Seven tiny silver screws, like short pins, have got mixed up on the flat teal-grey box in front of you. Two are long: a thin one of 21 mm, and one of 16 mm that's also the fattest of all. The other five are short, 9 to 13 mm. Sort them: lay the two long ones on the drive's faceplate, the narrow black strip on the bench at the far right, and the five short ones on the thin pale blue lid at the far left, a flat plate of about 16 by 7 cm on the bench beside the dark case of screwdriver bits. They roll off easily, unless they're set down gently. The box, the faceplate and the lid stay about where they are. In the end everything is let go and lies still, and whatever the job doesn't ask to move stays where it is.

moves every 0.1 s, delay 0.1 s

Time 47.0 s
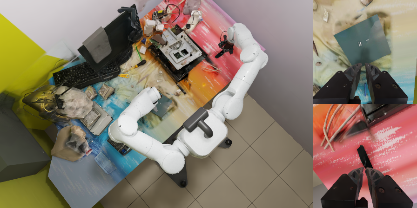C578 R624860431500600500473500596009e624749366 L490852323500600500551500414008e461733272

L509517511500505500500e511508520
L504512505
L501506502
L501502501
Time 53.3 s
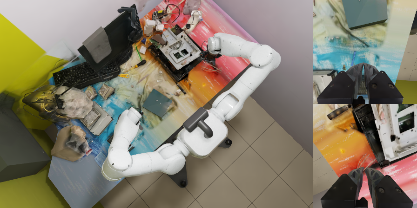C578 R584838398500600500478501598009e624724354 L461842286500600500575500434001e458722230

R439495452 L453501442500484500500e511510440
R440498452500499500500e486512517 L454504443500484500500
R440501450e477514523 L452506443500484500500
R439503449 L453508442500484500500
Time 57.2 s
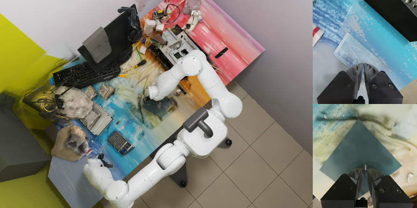C578 R499864333500600500481500598009e544738354 L409871221501600500600499493001e458748196

R498501499
R499501499
R499501499
R499501499
R499501499
R499501499
R499501499
R499501499
R499501499
R499500499 L500500500500500500509
L500500500500500500509
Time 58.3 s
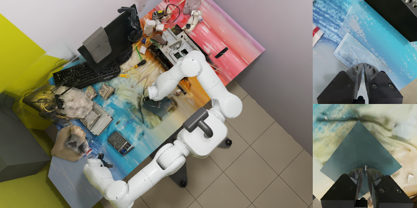C578 R499864333501600500481500598009e543738353 L409871221501600500600499493002e458748196

R498500498 L500500500500500500506
R498500498
R498501499 L501497501
L501493501
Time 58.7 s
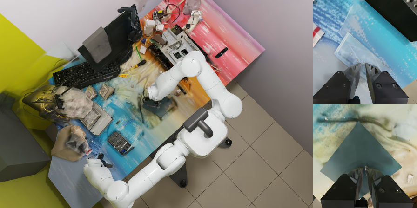C578 R499864333500600500481500598009e543738353 L408870220500600500600500494009e458748196

R499501499500500500495 L500484501
R500501499500499500495 L500477501
R500501500500499500495 L500477501
Re497497495 L501480501
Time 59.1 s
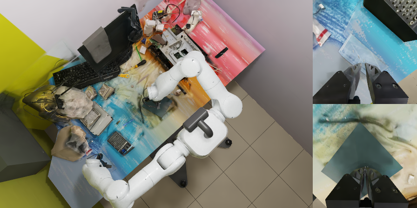C578 R498864332500600500480500598002e542738352 L408864220500600500600500494009e459743198

R500498501e498494495 L501488501
R500495501 L501495501
R505490502 L502499501
R509485502500501500508
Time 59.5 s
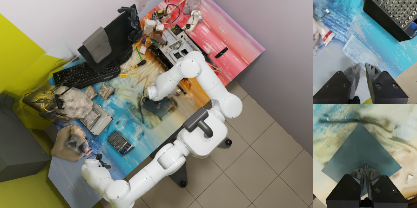C578 R499863332500600500480500598002e542736352 L408860220500600500600500494009e460739198

R510484503 L500499501
R509486503 L500499501
R505492502
R501496501
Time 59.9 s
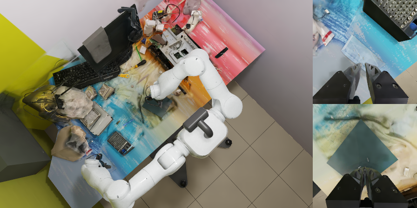C578 R503858333501600500480500598002e546731352 L409860220501600500600499494009e460739198

hold
hold
R502491502 L502492504500504500500
R504484504 L505485507500507500500
R512475510500501501500 L514479516500513500500
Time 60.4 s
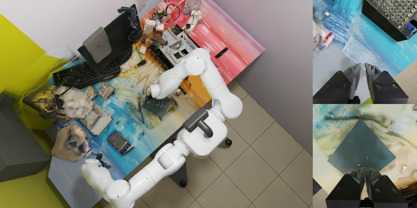C578 R504856334501600500480500598002e549729353 L409858221501600500600499490009e461737199

R520470516500502501500 L522477524500517500500
R534468529500503501500 L533477539500523500500
R545469538500503501500 L541478548500527500500
R553475543500504500500 L548482557501530499500
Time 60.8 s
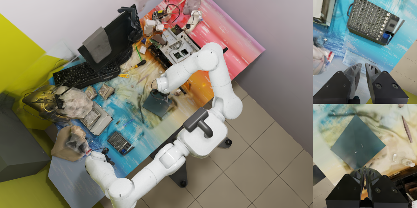C578 R514845342500600500482500598002e563721356 L419849233500600499593499463009e464727202

R554480544500505500500 L548486558501531500500
R557485545500505500500 L550490559501531500500
R557488545500505501500 L551492559500531499500
R557492544500505501500e558496491 L551495558500531499500e484507519
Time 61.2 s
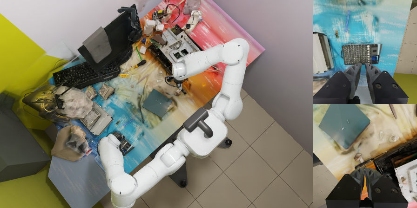C578 R537838361501600500486500599002e590717359 L437843256500600500569500427009e465722208

R558494544500505501500e549496486 L551497559500532500500e481510526
R559497546500505501500 L553499560501532499500
R557500547500506501500 L552500559500532499500
R558503547500505500500 L551504558500531499500
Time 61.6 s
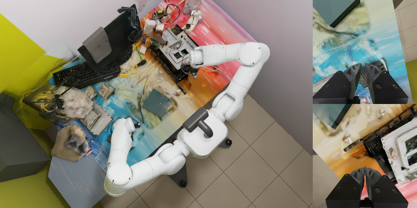C578 R561836379500600500490500600002e609716356 L457842280499600500531500405009e458724222

R558505547500505500500 L552506558500531499500e492505568
R559509547500505500500e522514501 L551508558500531500500e498510570
R559513546501505500500e521519505 L551509559500532499500
R557518544500505501500 L549513556500531499500
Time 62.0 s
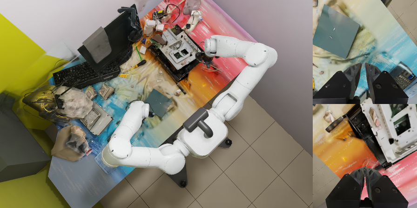C578 R584839399500600500495500600002e618720355 L477844304499600499486499401009e457725249

R557521544500505500500 L546515554501529500500
R556528541500505499500 L540518545500524499500
R552534537500504499500 L533519539500521499500e515524544
R542537529499503499500 L523521529500517500500e511524532
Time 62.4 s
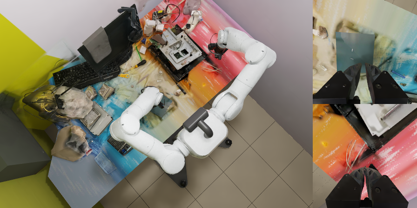C578 R606848417500600500500500600002e622731360 L494850324500600499449499414009e463730274

R532537522499503500500 L519521521500513500500
R521534513e506537510 L511516511500508500500
R515531507500502499500e503531507 L506511506500505499500
R506522503 L502506502
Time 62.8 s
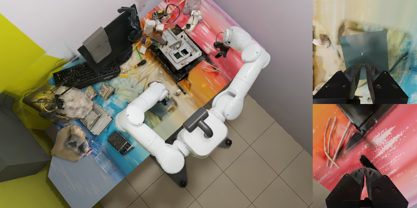C578 R618862425500600500504500600002e624745365 L500857331500600499435499424009e467737284

R503515501 L501503500
R501507500
R500503500
hold
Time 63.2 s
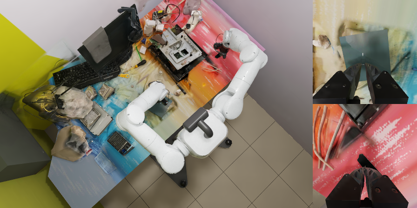C578 R619867426501600500504500600002e623750367 L500858332500600499434499425009e467738284

hold
hold
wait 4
R499503501 L504503497
R499506503 L509506493
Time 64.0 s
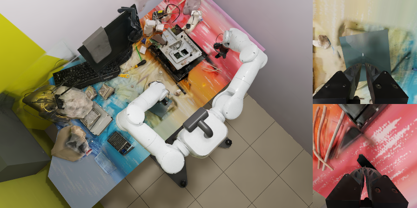C578 R619867426500600500504500600002e623750367 L500858332500600500434500425009e467738285

R499507502499501500500 L511509490
R499507502 L510511491
R499505502 L506510494
R500503500 L503509497
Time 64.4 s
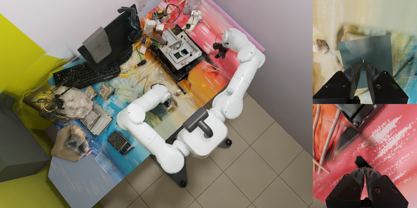C578 R618870427500600500506500600002e622753368 L504862329500600500434500425009e468740286

L501507499
R499501501 L500505500e506497504
L499503500e507495504
L498501500
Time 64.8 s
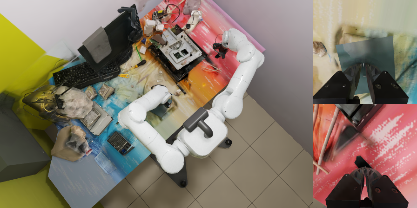C578 R618870427500600499506501600002e621753369 L505865328500600499434500425009e469741287

L498501500
hold
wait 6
R500500499500500500514 L498501500500500501495
R500499499500500500508 L498501500500500500495
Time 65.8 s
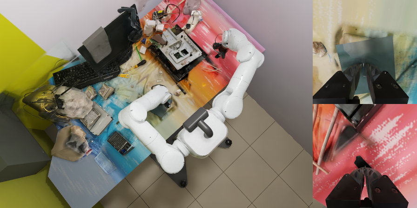C578 R618870427500600500506500600004e621753369 L505865328500600499434499425008e470740288

L499501501501500500495
L500499501
R501497499 L500495499
R501493499 L500493499
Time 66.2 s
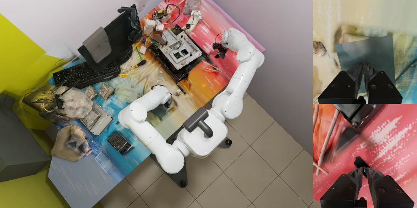C578 R618870427500600500506500600010e621753368 L505864328500600500433500425000e470740288

R500485500500500500519 L496488504
R500478501500500500519 L492485507
R499477502501500500511 L491485509
R499479502 L491487509
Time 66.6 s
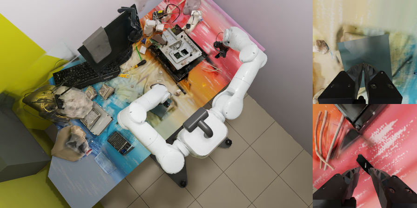C578 R618864427500600499506501600028e623750367 L503860329500600500433500426000e470737286

R499487500 L495492505
R499494501 L498496503
hold
hold
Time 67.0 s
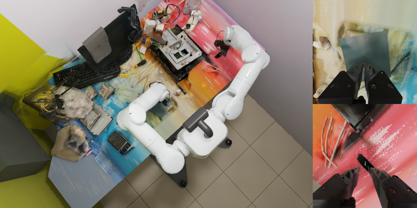C578 R618860427500600500506500600029e625747365 L501858331500600500433500425000e469736285

hold
L498492497500497500500
L495486494500495500500
L488480485500491500500
L481478477500488500500
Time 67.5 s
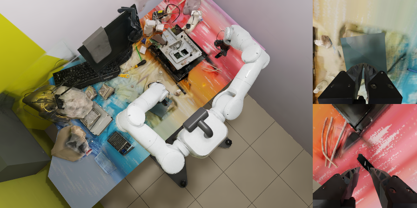C578 R618860427500600500506500600029e625747365 L500854329500600500438500422000e467733281

L471478464500485500500
L464480454500482500500
L460484447499479500500
L459487445499478500500e477497428
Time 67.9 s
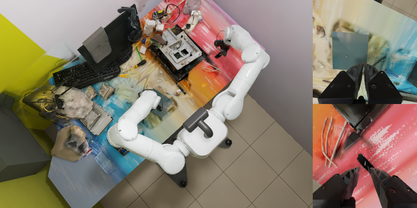C578 R618860427500600500506500600029e625747365 L487846314500600500458500409000e460726262

L458491444500479500500e480504423
L459493444500479500500
L459496444500478500500
L458498445500478500500
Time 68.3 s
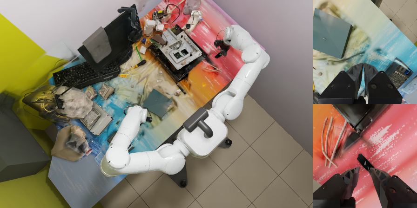C578 R618860427500600500506500600029e625747365 L469842291500600500488500401000e455727232

L459500444500478499500
L459502446500478499500e517532424
L459504446500477500500e523525438
L458505449502477500500
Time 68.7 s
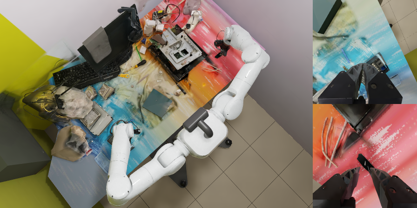C578 R618860427500600500506500600029e625747365 L452842268500600499519499402000e459734203

L456507447501478500500
L455509443499477500500
L456513442499477501500
L456516443499478501500
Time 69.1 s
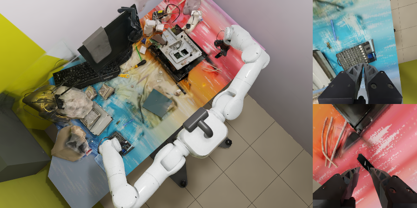C578 R618860427500600500506500600029e625747365 L435846247501600500549500413000e467732194

L460521446499478500500
L461524450499479500500
L469528458499482500500
L474529465500484500500
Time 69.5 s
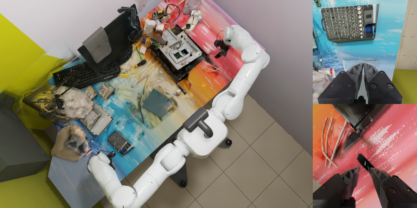C578 R618860427500600500506500600029e625747365 L419854227500600500572500431000e467735193

L484528476500488499500
L489525483499490500500
L495518492500493500500
L498512496500496500500
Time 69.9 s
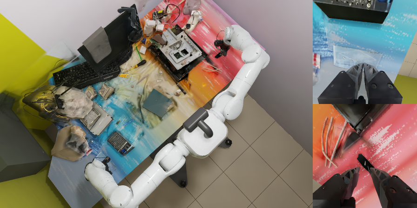C578 R618860427500600500506500600029e625747365 L413864218500600500583500444000e463744192

L499506498
L500503500
hold
hold
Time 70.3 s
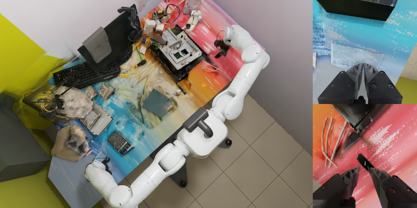C578 R618860427500600500506500600029e625747365 L412867217500600500584500446000e463746191

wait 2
L500503500
L501507501
L501508501
L501507501
L500505501
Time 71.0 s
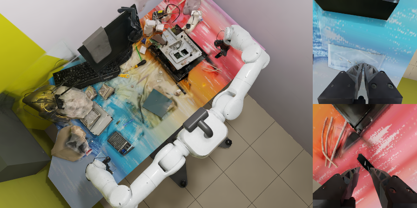C578 R618860427500600500506500600029e625747365 L413869218501600500584499446000e462748191

L500504501
L500502500
hold
L500501500500500500510
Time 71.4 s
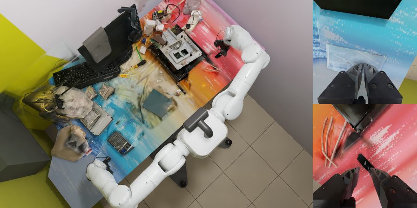C578 R618860427500600500506500600029e625747365 L413870218500600500584500446000e462749191

L500500500500500500510
L500500500500500500507
hold
hold
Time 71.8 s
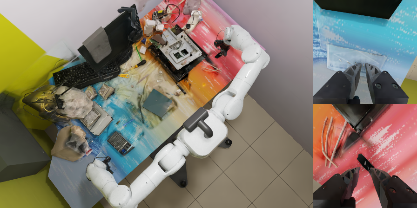C578 R618860427500600500506500600029e625747365 L412870218500600500584500446009e462749191

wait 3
L500497499
L500493500
L502487502
L504482505
L509474513500503500500
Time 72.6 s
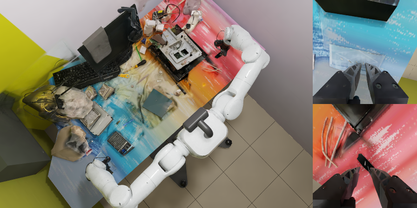C578 R618860427500600500506500600029e625747365 L413867218500600500584500446009e463745192

L515468520500504500500
L525465535501505500500
L533465546501506500500
L540471556501507500500
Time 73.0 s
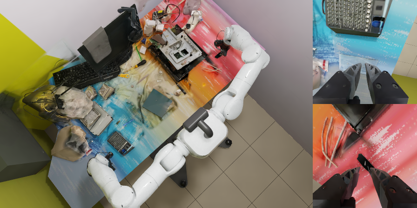C578 R618860427500600500506500600029e625747365 L420854228500600499582499442009e466736192

L542476559501507500500
L545481562501507499500
L545484563501507500500e486512508
L546489563501508500500e478524512
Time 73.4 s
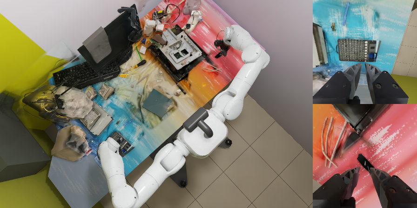C578 R618860427500600500506500600029e625747365 L437845251500600499577499436009e466735194

L547491563501508499500
L548494564502507499500
L549497565501507499500
L552501567500509499500e472486579
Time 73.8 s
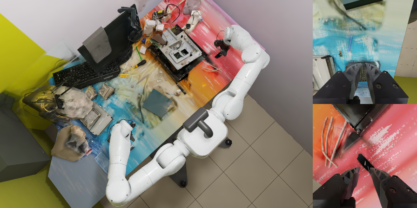C578 R618860427500600500506500600029e625747365 L453842275500600500572500431009e456743205

L553504566500510499500
L549507561500508500500
L546509560500507500500
L545513559500507499500e506505580
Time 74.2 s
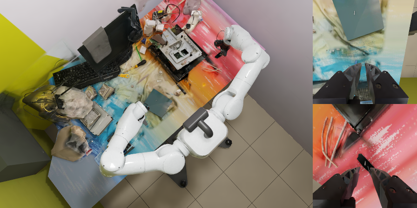C578 R618860427500600500506500600029e625747365 L473843301500600499565500424009e448740237

L542516557501507499500e514505576
L534519548500506500500
L529520540500504500500
L521521529500503500500
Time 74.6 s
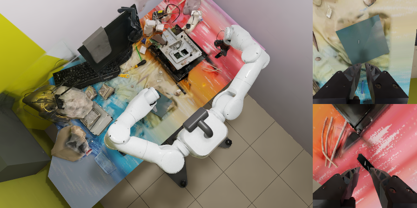C578 R618860427500600500506500600029e625747365 L488850322500600500558500419009e452743265

L516521520e518503532
L509517512500501500500e516494523
L500511506
L498505502
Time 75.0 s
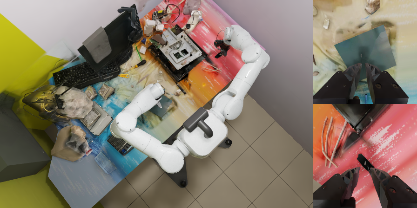C578 R618860427500600500506500600029e625747365 L494857330500600499556499417009e458746277

L500502501e503496503
Le503496502
hold
hold
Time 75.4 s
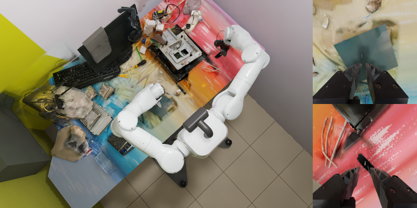C578 R618860427500600500506500600029e625747365 L494858330500600499556499417009e459745278

hold
L503503504
L506506507
L508509507e513496515
L507511507e516493516
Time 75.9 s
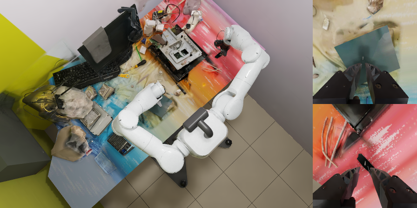C578 R618860427500600500506500600029e625747365 L496860332501600500556499417009e461746280

L500510504
L499509501
L500507500e510493508
L501505500e513489509
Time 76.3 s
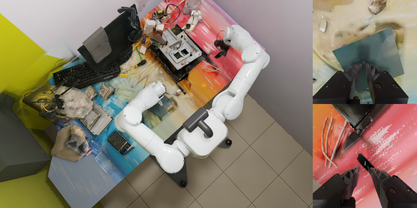C578 R618860427500600500506500600029e625747365 L497864333501600500556499417009e464745284

L497502500
L498501500
hold
Le505496503
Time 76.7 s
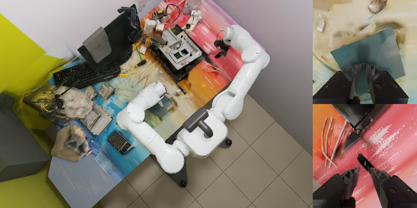C578 R618860427500600500506500600029e625747365 L497865333500600499556500417009e467743286

Le505496503
hold
hold
hold
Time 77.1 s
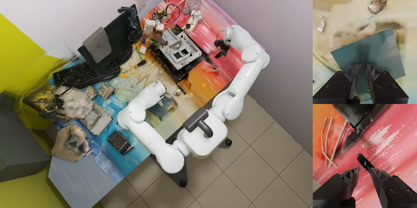C578 R618860427500600500506500600029e625747365 L497865333500600500556499417009e468742287

L500501500500501500495
L500501500500501500495
L499501500500500500495
hold
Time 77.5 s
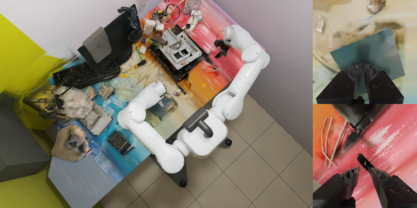C578 R618860427500600500506500600029e625747365 L497865333501600499556499417002e469741287

L499498501e504494501
L499495501e505491501
L494489498
L492486494500501500508
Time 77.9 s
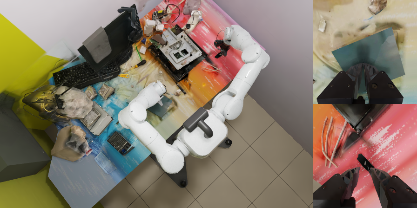C578 R618860427500600500506500600029e625747365 L496863333500600499556499417001e470739287

L491486493
L492488494
L496493496
L499497498
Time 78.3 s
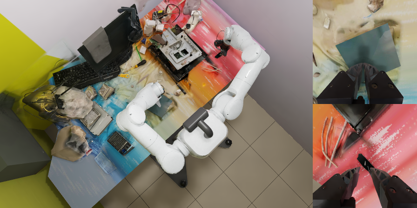C578 R618860427500600500506500600029e625747365 L493859331500600500555500417001e469735284

hold
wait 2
L499493496500498500500
L496486493500496500500
L489479484501494500500
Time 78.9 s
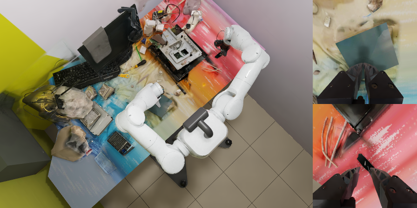C578 R618860427500600500506500600029e625747365 L492857330500600499557499418001e467733281

L483476475501493500500
L473476459500490500500
L466478449500487500500
L461483441499486500500
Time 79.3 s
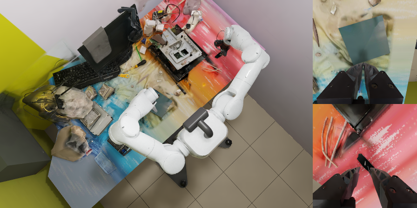C578 R618860427500600500506500600029e625747365 L484847317500600500567500425001e462726266

L460487439499486500500
L460491437500485500500
L461494437500485500500
L461497437500485500500
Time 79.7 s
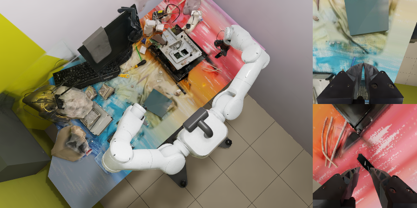C578 R618860427500600500506500600029e625747365 L467843292500600500580500440001e458720238

L460499438500484500500
L460502437500484499500
L459503437500484500500e519503449
L457506437500483501500e517504459
